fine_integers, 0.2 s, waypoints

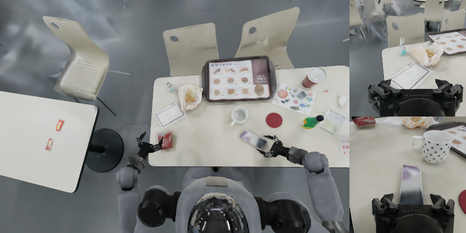R 285 -250 25, 37 67 -65, 88 -48 0, 84. L 306 335 172, 80 -23 -56, -26 -96 2, 102. Camera 145 8 1314, 22 18 -96, 4 -98 -18
28453,-25033,2486,-21672,-12822,-10098,8441,30556,33525,17175,26378,-3409,13921,10180

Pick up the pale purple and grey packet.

28625,-24735,1899,-21680,-12818,-10126,8426,30556,33524,17175,26378,-3408,13921,10180
